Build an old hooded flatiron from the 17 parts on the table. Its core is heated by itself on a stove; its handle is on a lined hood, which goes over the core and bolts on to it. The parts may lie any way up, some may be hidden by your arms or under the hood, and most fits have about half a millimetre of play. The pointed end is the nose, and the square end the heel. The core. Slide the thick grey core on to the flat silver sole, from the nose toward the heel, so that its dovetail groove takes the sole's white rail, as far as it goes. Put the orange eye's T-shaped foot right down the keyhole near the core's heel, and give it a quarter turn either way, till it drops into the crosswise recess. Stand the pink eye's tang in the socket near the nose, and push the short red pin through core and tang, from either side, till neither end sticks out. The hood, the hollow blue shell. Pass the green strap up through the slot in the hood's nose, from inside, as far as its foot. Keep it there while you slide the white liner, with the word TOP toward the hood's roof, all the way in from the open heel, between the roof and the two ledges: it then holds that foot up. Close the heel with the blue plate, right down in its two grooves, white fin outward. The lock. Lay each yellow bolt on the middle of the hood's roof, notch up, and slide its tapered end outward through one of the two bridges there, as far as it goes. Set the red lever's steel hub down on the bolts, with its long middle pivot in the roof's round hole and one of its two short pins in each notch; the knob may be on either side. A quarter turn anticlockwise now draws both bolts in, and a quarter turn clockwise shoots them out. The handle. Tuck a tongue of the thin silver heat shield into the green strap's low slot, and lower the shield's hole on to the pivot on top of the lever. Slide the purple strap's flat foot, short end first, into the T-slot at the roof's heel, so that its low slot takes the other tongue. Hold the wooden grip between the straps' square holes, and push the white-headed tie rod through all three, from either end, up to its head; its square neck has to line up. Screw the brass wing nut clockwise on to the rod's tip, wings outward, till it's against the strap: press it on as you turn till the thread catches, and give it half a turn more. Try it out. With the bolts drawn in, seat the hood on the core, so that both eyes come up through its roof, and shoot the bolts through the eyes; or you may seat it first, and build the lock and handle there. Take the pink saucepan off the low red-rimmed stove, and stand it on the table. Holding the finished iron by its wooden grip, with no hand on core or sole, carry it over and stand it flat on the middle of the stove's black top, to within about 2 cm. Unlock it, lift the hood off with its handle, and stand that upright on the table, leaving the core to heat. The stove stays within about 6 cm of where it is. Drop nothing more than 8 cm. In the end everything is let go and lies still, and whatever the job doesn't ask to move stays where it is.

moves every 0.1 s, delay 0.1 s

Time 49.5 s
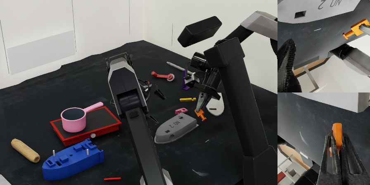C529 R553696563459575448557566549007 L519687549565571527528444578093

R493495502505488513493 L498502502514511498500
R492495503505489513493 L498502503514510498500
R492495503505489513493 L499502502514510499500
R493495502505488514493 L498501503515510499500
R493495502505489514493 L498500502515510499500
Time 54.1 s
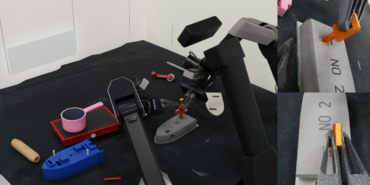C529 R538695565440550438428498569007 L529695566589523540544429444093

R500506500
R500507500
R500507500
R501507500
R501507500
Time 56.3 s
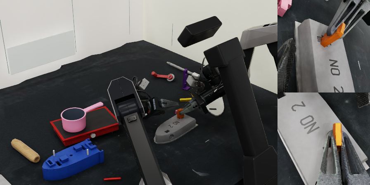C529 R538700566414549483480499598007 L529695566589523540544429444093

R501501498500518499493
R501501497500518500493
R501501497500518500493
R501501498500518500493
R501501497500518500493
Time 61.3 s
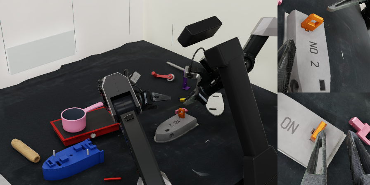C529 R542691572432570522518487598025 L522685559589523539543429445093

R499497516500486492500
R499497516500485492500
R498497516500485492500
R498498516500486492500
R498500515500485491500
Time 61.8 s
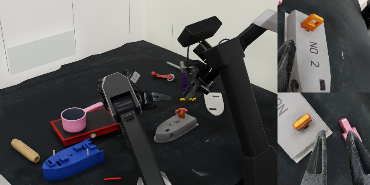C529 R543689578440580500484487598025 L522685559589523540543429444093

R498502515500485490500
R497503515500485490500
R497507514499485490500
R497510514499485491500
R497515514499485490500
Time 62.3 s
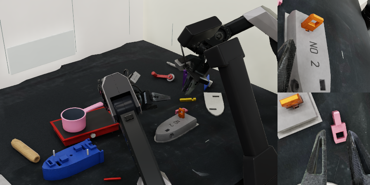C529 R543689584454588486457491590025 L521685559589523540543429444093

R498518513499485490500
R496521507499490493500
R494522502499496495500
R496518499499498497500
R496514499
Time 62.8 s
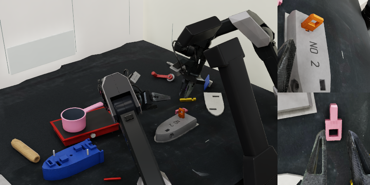C529 R542696587467592478440498580025 L521685559589523540543429444093

R497512499500498499500
R498511499
R498511498
R499511498500499498500
R499510499
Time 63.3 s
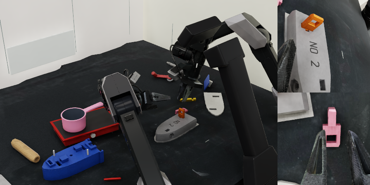C529 R540700587468592478439498579025 L521685559589523540543429444093

R499507498
R499505499
R500503499
R500503499
R500503499
R500503499
R500502499
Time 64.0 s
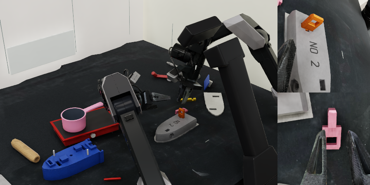C529 R540701587468592478439498579025 L521685559589523540543429444093

hold
hold
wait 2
R498508497
R496514496
R496517494
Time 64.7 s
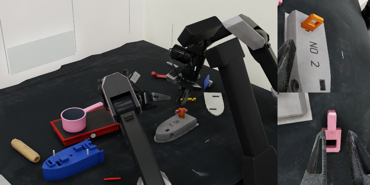C529 R539704586468592478438498579025 L521685559589523540543429444093

R498511496
R498508497
R498507498
R498508498
R498509497
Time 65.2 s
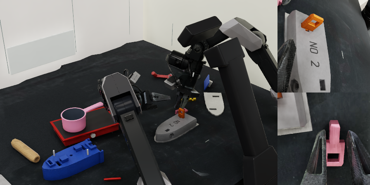C529 R538708585469592478438498579025 L521685559589523540543429444093

R498507498
R498507498
R498507498
R499505499499500500475
R500502499499500500475
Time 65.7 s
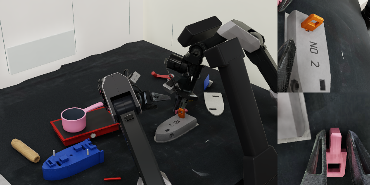C529 R537711584469592478438498579018 L521685559589523540543429444093

R500500500500501500488
R500500500500501500491
R500500500500500500491
R500500500500500500491
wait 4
R500485499 L495499493502498504460
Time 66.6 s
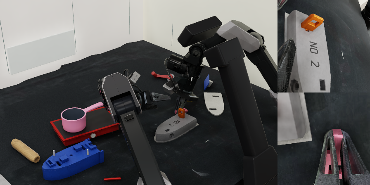C529 R537711584469592477438498579010 L521685559589523540543429444093

R499470499499501500491 L489497486504497508460
R497470500 L489495487504497507463
R494474501496507503491 L486490484506496510482
R495479498490513501491 L484492479508495515493
R494479496488515500491 L484488478509494517500
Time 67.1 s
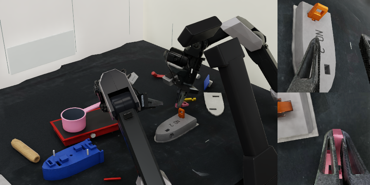C529 R536702582468591474444504583010 L516685554583531545554440442043

R493479495488515500491 L488484481510494518500
R492482494488514500491 L494484485510495517500
R493484494488513499491 L498485488509495517500
R493486495488513498491 L500487490509495517500
R493488496488514498491 L502486490510495517500
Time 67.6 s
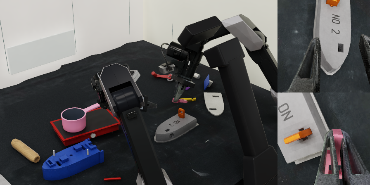C529 R533694579461584461470528591010 L511680547564547560576472441043

R493490495487513497491 L501487490510495517500
R493490494487512497491 L501487490510495516500
R492491495487512497491 L500487491510494516500
R492492495486512497491 L501487491510495517500
R492493494486512496491 L501487491510495516500
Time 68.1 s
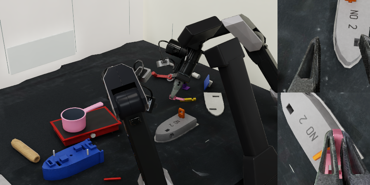C529 R529690576456576452491550586010 L510676544545552573584502446043

R492492494486512495491 L501488491510495516500
R492492493486510495491 L502489492509495516500
R492491493486510495491 L504489493509495516500
R492492493486510495491 L507489497509495516500
R492492492485509495491 L510490499509495516500
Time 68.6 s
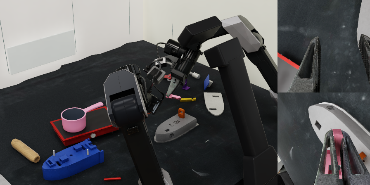C529 R526686572452566443514570570010 L510671541522549584583536457043

R493492493485508494491 L515492505509495516500
R493493493485508493491 L518494509508495515500
R493493493486508493491 L519500520506497511500
R493493493487507493491 L519509529503499507500
R495494495491504496491 L514512524500500504500
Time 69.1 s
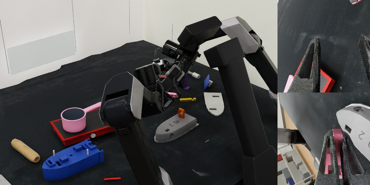C529 R523683569449555434533583544010 L516666546503538592574561473043

R494494495490504496491 L508508512
R493493494486506493491 L503503504
R492492493485506492491
R492493493485505492491
R492493492485505492491
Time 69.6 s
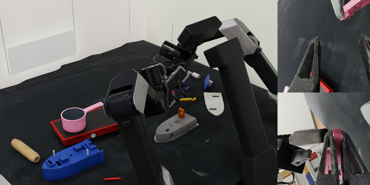C529 R520680565448545427547586519010 L519669551502539592572563472043

R493495493485505491491
R494497492485504491491
R493499492485503490491
R494502492485502490491
R494504493487502491491
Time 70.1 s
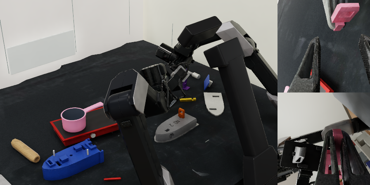C529 R516678561449530420564576488010 L519668551502539592572563472043

R495503495491501494491
R496502495491501495491
R496503495490501493491
R496504494490500493491
R497503496494500496491
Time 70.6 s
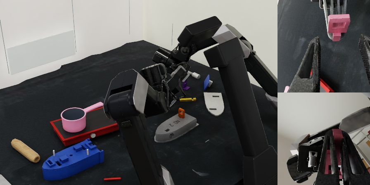C529 R514679559449522417570566475010 L519668551502538592572563472043

R498502498
hold
hold
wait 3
L500504507501500499500
L500507512
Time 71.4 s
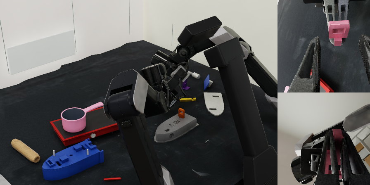C529 R514680559450521416572564473010 L519668551502538593573563473043

L501510513500500499500
L500508509
L500506508
L499504507
L500504508
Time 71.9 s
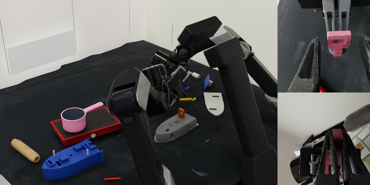C529 R514680559450520416572564473010 L519670556502537593573563473043

L500505507
L500504506
L499504505
L499503506
L499503503500500499466
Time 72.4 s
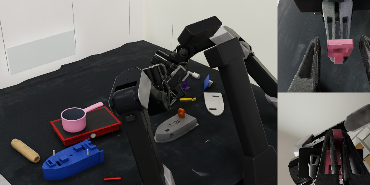C529 R514680559450520416572564473010 L519671559502537593573563474043

L500503501500500499466
L499502500500500500480
L499501500500500500486
L499501500500500500486
L499502500500500499486
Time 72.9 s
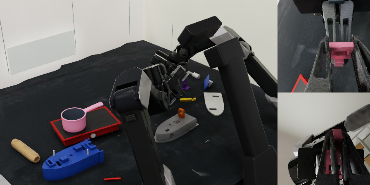C529 R514680559450520416572564473010 L519672560502537593573563473024

hold
hold
hold
hold
R501499500500500500516
R501499500500500500516
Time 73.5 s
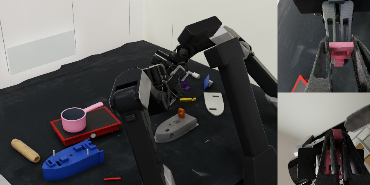C529 R514680559450521416572564473011 L519672560502536593573563474024

R500500500500500500512
hold
R500502500
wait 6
R504499509
R507497515
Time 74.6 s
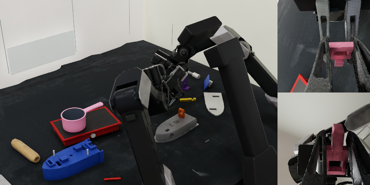C529 R514679558450520416572564473024 L519672560502537593574562474024

R505497516
R504498514
R504499512
R504499512
R503499511
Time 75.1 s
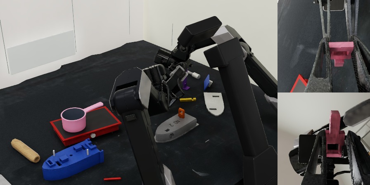C529 R518678564451520415572564473024 L519672560502537593574562474024

R503499510
R502500509
R502500509
R502500508
R501501506
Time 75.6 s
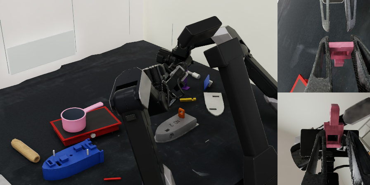C529 R519677567451520415572564473024 L519672560502537593574562474024

R500501504
R500501503
R500501503
R500500503
R499500502
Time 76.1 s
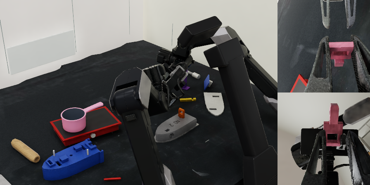C529 R520677568451520415572564473024 L519672560502537593574562474024

R499500502
hold
hold
hold
hold
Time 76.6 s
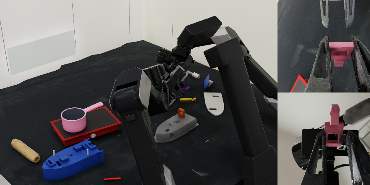C529 R519677568450520416572564473024 L519672560502537593574562474024

hold
R508500502505499501500 L501502497498502497490
R516501505511499502500 L503505494495504494490
R524500509515498502500 L503506492494506490490
R530495510518497504500 L502504492494507487490
R532495511518497503500 L501504492494508487490
R532494510518497504500 L502504492493508487490
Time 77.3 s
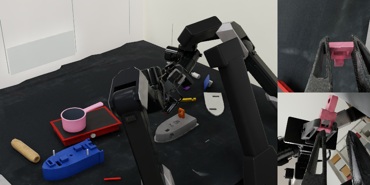C529 R529679571453537420570571492024 L522678556519546587578546458024

R532494511519497504500 L502505492493508487490
R532494511519497505500 L503506492493508487490
R531494511519497505500 L502506492493508487490
R531495510519498505500 L503507492493508487490
R530495509518498505500 L502508493493507488490
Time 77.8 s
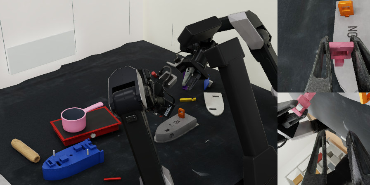C529 R545679577455561435565572523024 L525682550545551574578518440024

R527494508516498504500 L502509495493506490490
R521494506512498503500 L502507497494505492490
R511496502507499502500 L501509499497503495490
R504498500 L500511500499502497490
R501499500 L501512500
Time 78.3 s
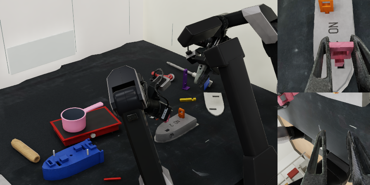C529 R553678580454569445562570536024 L525686548556550566574504433024

L502512499499501498490
L501510499499501498490
L500509499499501498490
L501508499
L501508499499501499490
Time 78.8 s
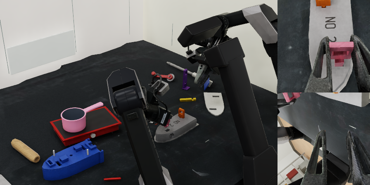C529 R554678580454570445562570537024 L526690548558550564574501433024

L501506499
L500503500
hold
hold
hold
L502501501
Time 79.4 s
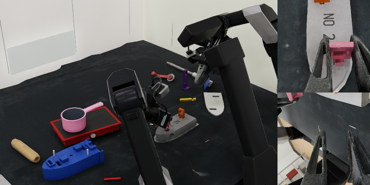C529 R554678580454570445562570537024 L526692547559550564573500432024

L504501502500501499490
L504501504
L503502504499500500490
L503500504
L502499502
